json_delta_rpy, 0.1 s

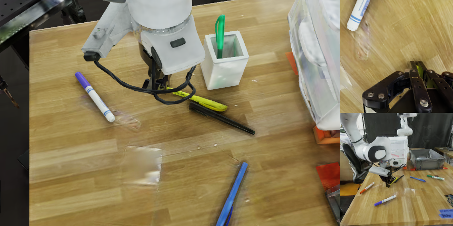R 532 100 14, -2 0 -100, -35 94 1, 10. Camera 759 -133 539, -30 33 -89, 74 67 0

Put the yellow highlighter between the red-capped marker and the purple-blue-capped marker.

{"arm": {"grip": 0.00}}
